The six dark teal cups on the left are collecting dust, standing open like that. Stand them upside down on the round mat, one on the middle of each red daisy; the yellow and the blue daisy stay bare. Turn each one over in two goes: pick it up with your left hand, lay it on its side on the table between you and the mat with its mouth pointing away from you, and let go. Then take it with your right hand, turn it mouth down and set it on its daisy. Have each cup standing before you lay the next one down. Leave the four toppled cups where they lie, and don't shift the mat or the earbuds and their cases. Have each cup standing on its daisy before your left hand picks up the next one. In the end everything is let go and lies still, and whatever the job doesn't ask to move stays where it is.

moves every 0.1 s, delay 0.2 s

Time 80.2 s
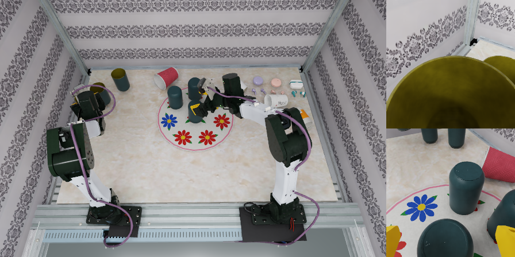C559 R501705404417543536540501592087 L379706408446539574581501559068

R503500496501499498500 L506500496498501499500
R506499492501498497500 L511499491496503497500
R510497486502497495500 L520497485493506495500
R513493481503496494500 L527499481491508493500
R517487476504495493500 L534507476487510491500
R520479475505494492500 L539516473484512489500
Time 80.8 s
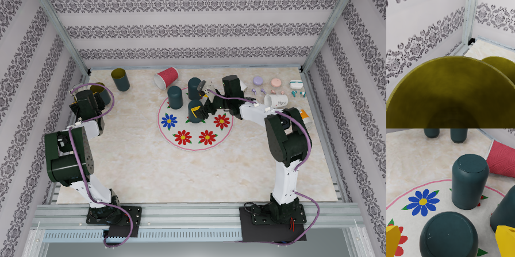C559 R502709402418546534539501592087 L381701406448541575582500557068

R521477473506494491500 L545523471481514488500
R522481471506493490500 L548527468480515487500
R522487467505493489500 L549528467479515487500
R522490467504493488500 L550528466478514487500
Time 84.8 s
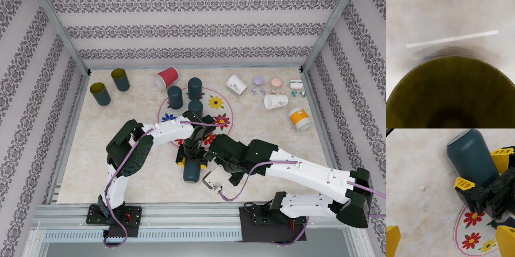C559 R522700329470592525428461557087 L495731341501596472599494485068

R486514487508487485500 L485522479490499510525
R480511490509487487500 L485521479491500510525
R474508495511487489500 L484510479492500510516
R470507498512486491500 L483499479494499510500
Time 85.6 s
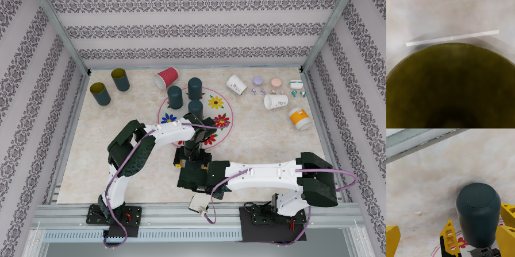C559 R508715320490595529406481529087 L495731339501596471599495487091

R486498505510492494500 L477459502513497508500
R487498506510492493500 L475457506514497509500
R491496505509494494500 L479464505511498508500
R494494508508495494500 L476465509512498508500
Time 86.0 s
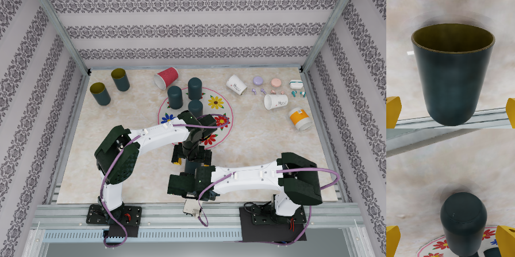C559 R502718321492593535403484521087 L494719339502599484599496489091

R495492511508496494500 L471468514513498508500
R495492513509495493500 L466465518515497508500
R498492512508496493500 L470469517513498507500
R501492512506497493500 L469467520513498506500
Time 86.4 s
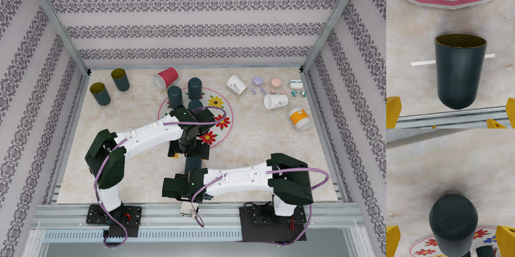C559 R499719322494591540402486516087 L492709343502600496599498490091

R503490512505498492500 L467468522514498507500
R503490512504498492500 L466467523514499507500
R506491511504499491500 L470469519513499507500
R510492510503499491500 L472472517511500506500
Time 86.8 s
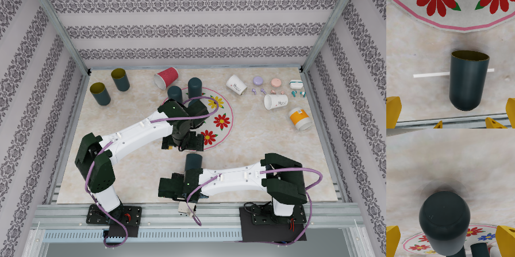C559 R496719324495590543402488513087 L487700349502600509600498493091

R512493510502499491500 L474477514508501507500
R512492509502499491500 L475480512506501507500
R511492508502500491500 L478481510506501507500
R510492507501500491500 L480483507505501506500
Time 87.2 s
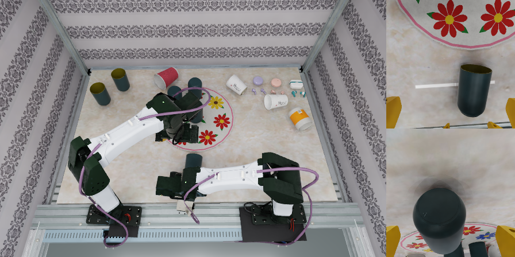C559 R496719326496590544401489513087 L482693355502598519600499495091

R511493506501500491500 L481484505504501506500
R512493506501499492500 L481486505504500506500
R512493507500499491500 L483489503503500506500
R512493509500500491500 L485492501503500506500
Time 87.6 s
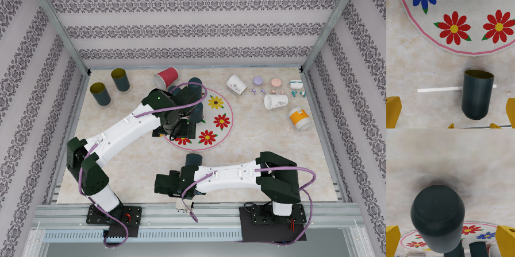C559 R495719327497590544401491514087 L480690358502598522600499494092

R511496509500500492500 L486493500502501505500
R511501507500500493500 L487493500502501505500
R511501504500499493500 L487493500502500505500
R511500502500499493500 L487493500502500505500
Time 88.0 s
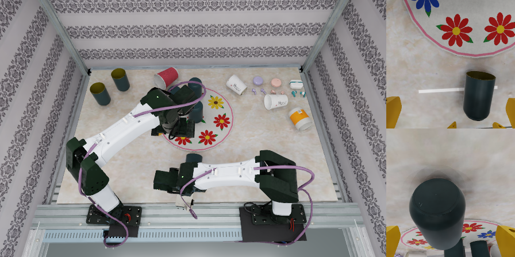C559 R495718329499590544401493514087 L479689358501597522600500494092

R510499502500499494500 L489493500502500504500
R510499501500499494500 L492495500502500503500
R510499501500499494500 L496498500
R510499501500500494500
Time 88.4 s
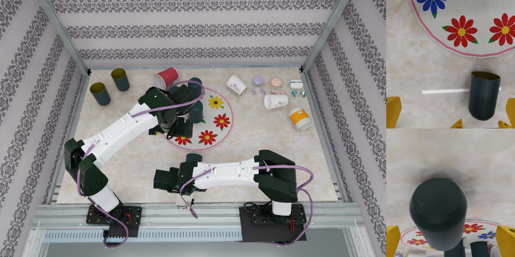C559 R496718329500590544401494514087 L477687358498597524600503494092

R509499501500500495500
R507498501500500496500 L502501500
R504497501 L502501500
R501497501 L502501500
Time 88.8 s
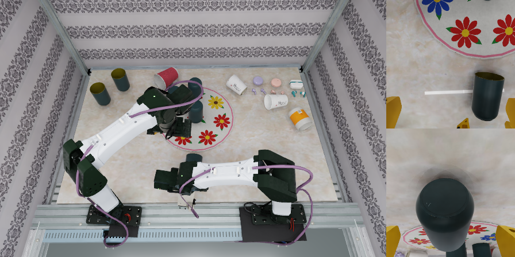C559 R497719329503590543401497513087 L476687358497597525600505494092

R500498501 L502501500
R499498501 L502501500
L501501500
L501502500
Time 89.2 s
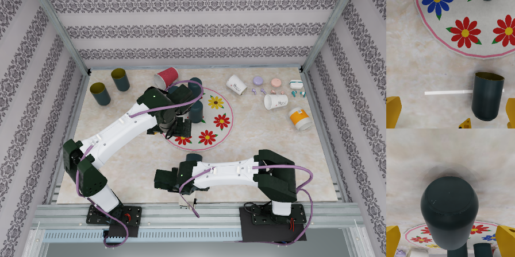C559 R498718329505590543401499513087 L476686358497597525600505494092

L501502500
L501502500
R500508505
R500516510
R501527516500499501500
R501538519
R500540516
R496536514500497502500
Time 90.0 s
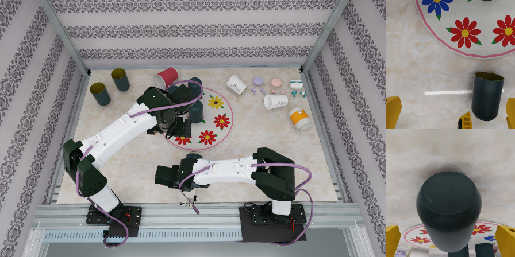C559 R499721333506590543401500514087 L476686358497597525600505494092

R493525509501497503500
R494519505500497504500
R495513502500498503500
R498510500
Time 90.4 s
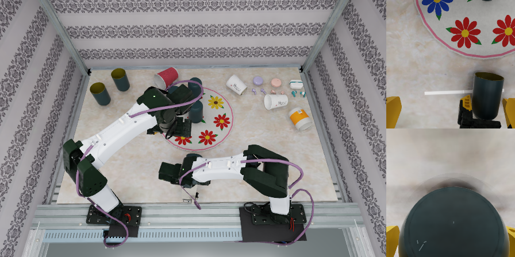C559 R500730338506590543401501513087 L476686358497597525600505494092

R498508499500499502494
R499508499500500502494
R500508499500500501488
R501508498500500501488
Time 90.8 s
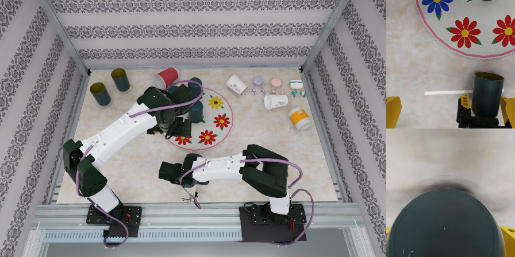C559 R499730338505590544401499512083 L476686358497597525600505494092

R501498498499500501488
R500486499499500501488
R499470499500500501488
R499456499500500501488
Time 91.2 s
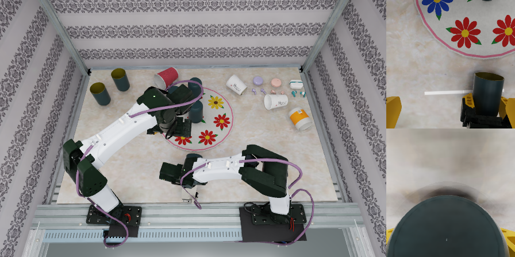C559 R499732338504590544401499512068 L476686358497597525600505494092

R498452499500500502494
R499452499500500503494
R502464498500500502494
R503475498499500501504
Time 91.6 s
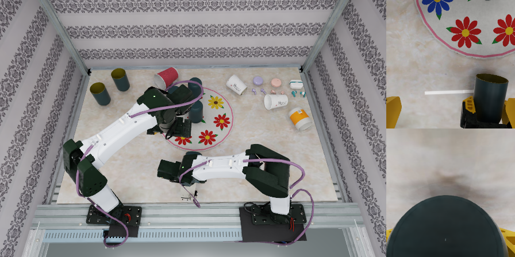C559 R498725338505590544401500512067 L476687358497597525600505494092

R503481498
R500482498
R499482499
R498482499
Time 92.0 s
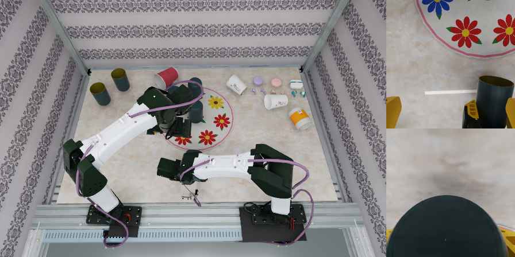C559 R499722338506590543401501512067 L476687358496597525600505494092

R498483499
R498488499
R499495499
hold
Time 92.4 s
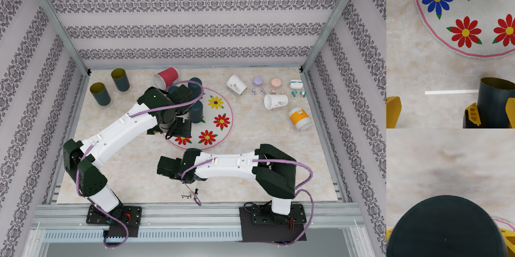C559 R499718338504590544401499512067 L476687358496597525600505494092

R500502499
R500502500
hold
hold
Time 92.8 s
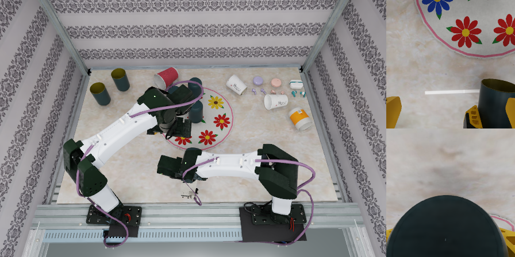C559 R499717338504590543401498512067 L476687358496597525600505494092

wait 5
R501501501499503503500 L495500504500500499494
R502500502498507507500 L490501507501500499494
R505498504497512512500 L482501512502500498500
R506497504496516517500 L477498517504500496500
R507495506495519521500 L474494521507500494500
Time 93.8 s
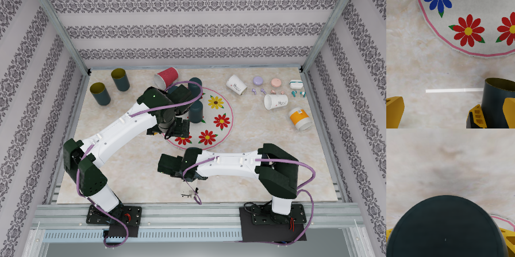C559 R500718339503591542401497514067 L474689358495597522600506495086

R505494508494520523500 L473489523510500493500
R504494512492521524500 L472489525512500493500
R504494514491521524500 L472491527513500493500
R502493517491520524500 L471493528514500493500
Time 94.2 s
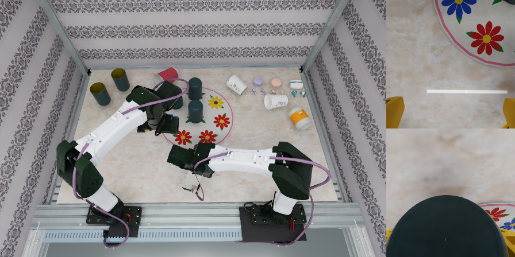C559 R505716341496593537406484531067 L464692364495597523600505499086

R502493518491519524500 L471492530515499493500
R501492520490518524500 L471492532517499494500
R501492522490518525500 L472491533518499494500
R500491524490518525500 L472492534518500495500
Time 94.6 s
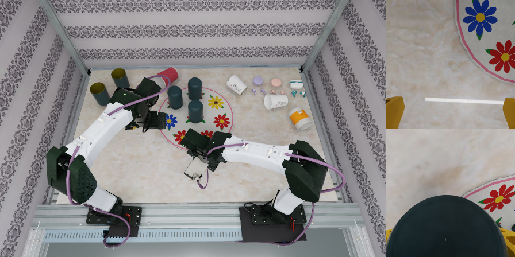C559 R510715348486594532420470551067 L451695370496596529600503505086

R499491524490517525500 L471491535519500495500
R498490526490517526500 L471491536520499496500
R497490527490516527500 L471490537521499497500
R497489528490516527500 L472489538522499497500
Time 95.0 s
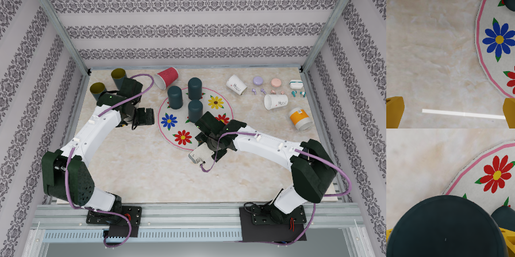C559 R515713356474593527438463569067 L440699377497593536599499510086

R496489529491516527500 L471489539523499498500
R496489530491515527500 L470489540524499499500
R495490531491515528500 L470488541524499500500
R495493532491515528500 L470487542524499501500
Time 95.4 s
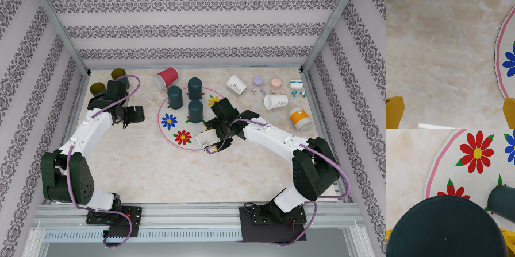C559 R519712366461588525461459583067 L429704384496589545599497516086

R494495534491515528500 L469489543524498502500
R495497534491515527500 L469493543523498503500
R495497534491515527500 L468497542522498504500
R496496534491515528500 L467495543523497505500
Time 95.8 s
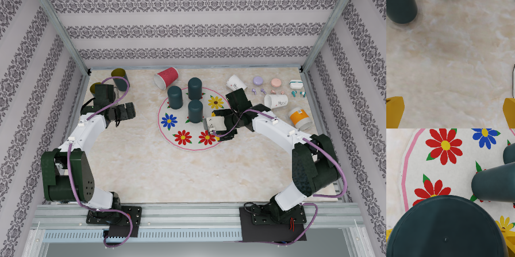C559 R523710375447581527486460591067 L418706392492581557598495520086

R496496534492515528500 L466492543524497506500
R497497533492514528500 L466490543524497507500
R497498531492514528500 L466489543524497508500
R498501529491514528500 L468487541524496508500
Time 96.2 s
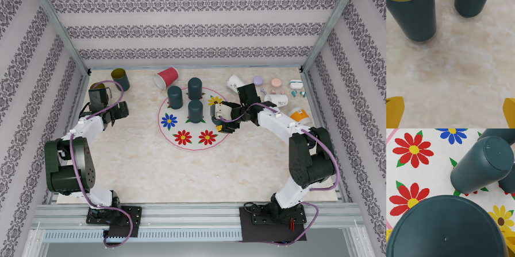C559 R526711385437571532511468594067 L408713400487574566597496525086

R498503527490514528500 L469486537524496509500
R498504525491513528500 L473483532524496510500
R498505523492512527500 L476480529523495510500
R498507519493510524500 L479477526522495510500
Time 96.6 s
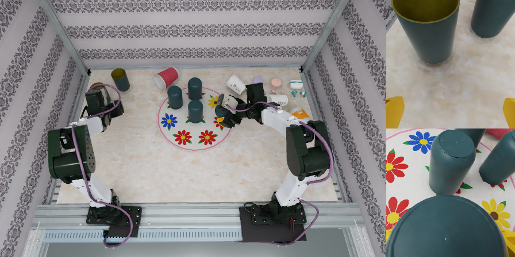C559 R528713393429560537533481593067 L399718408481565574596496528086

R497509517494508522500 L480476523521494510500
R495512511498504516500 L481476519520494510500
R493517507500501512500 L481477516518494509500
R492516503502499509500 L483477515516494508500
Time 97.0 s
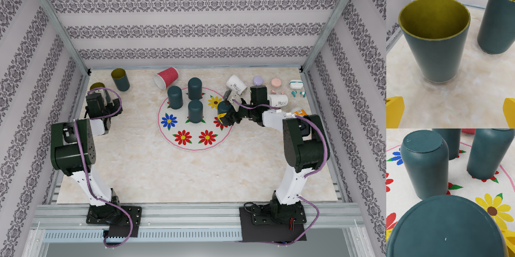C559 R530717398425550542547496588067 L396719413476555580595498530086

R493514501502499507500 L483477514515495507500
R493507500503498506500 L485479514512496506500
R494502500503498505500 L486480514510496505500
R494501500502498505500 L488480512509497505500
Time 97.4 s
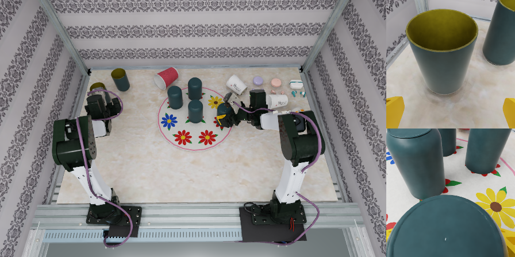C559 R529723400424548543549500587067 L394719415472548583595499532086

R494502499501498505500 L489477512510497505500
R494502498501498505500 L490474512510497505500
R494502498501498505500 L490474512510497505500
R495502498501498504521 L490475511510497504500
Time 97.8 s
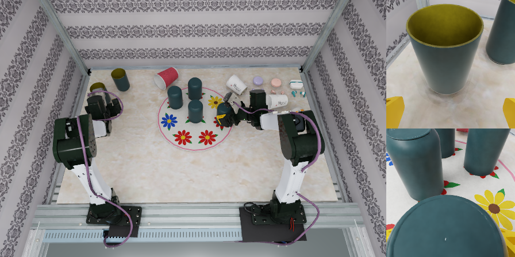C559 R529722400423546544549499587067 L393721415471548583595500533086

R496499499501498502521 L490475511510497504500
R497493499501499501514 L491477511509498504500
R499487499 L493481509507498503500
R502476498 L496488506505499502500
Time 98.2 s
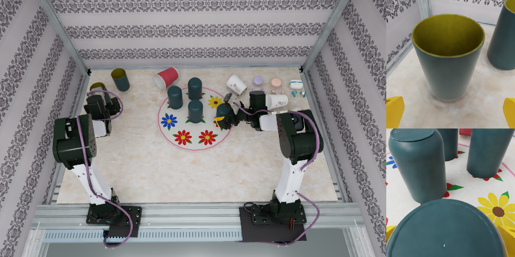C559 R528723400421543543548500588087 L392718416469544584594500534086

R505467497 L499495502
R506460497
R507457498 L501502499
R507466500 L501503499
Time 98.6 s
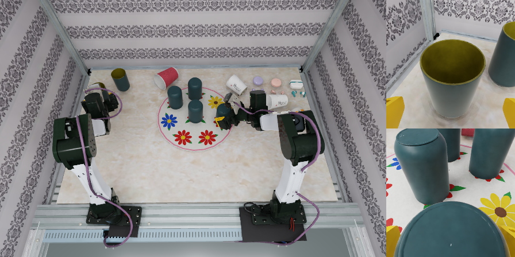C559 R528721399420544542548502588087 L390714418467538586594500535086

R507471500 L501503499
R507475499 L501503499
R507474499 L501502499
R507471500503500499500 L501502499
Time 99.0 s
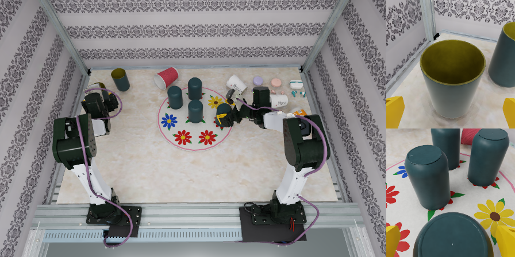C559 R530715398420543542548503588087 L390714419467538586594500535086

R506470501504500499500 L501502499
R506471501505500498500 L501502499
R506471500505499498500 L501502499
R505474500505499498500 L501502499
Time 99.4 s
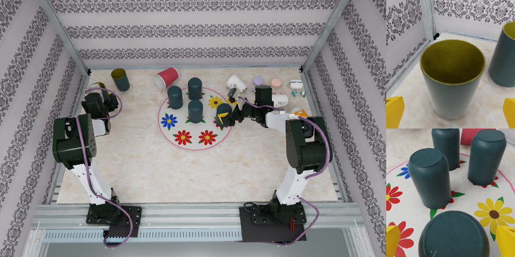C559 R531712397420544542548505587087 L390714419467538586594500535086

R504476501505499498500 L501502499
R503479502504500498500 L501502499
R503480502504500498500 L501502499
R503479502505500498500 L501502499
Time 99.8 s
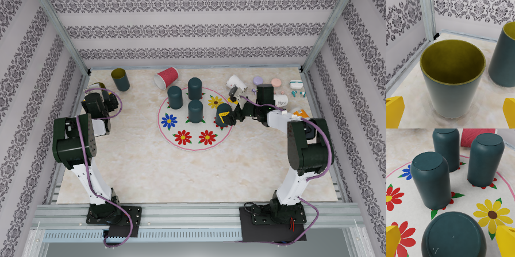C559 R532710397420544542548505588087 L390714419467538586594500535086

R503479502505500498500 L501502499
R503482503505500499500 L501502499
R502489502503500499500 L501502499
L501502499
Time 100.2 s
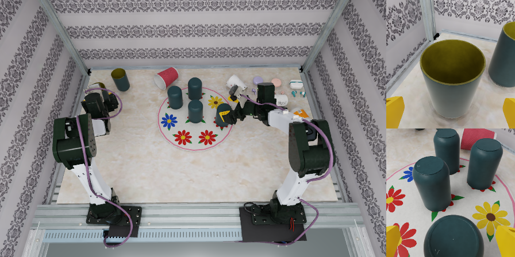C559 R532707397420543542548502588087 L390714419467538586594500535086

R501504499
R500503500 L500502499
R500502501 L501502499
hold
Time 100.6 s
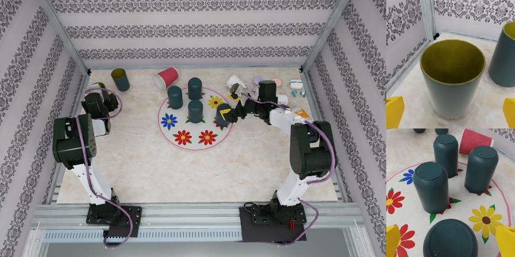C559 R532705397420543543547501588087 L390714419467538586594500535086

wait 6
L497503508
L493507517
L490510529
L486505540
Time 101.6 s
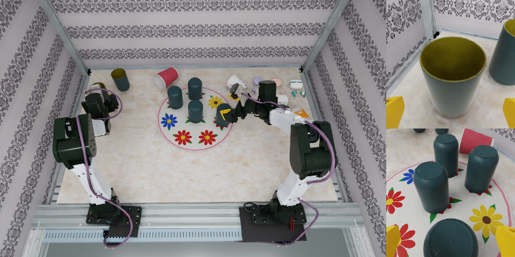C559 R532705397420543543547501588087 L390716418467540586594501535086

L484499539
L485498534
L488498523
L492498517
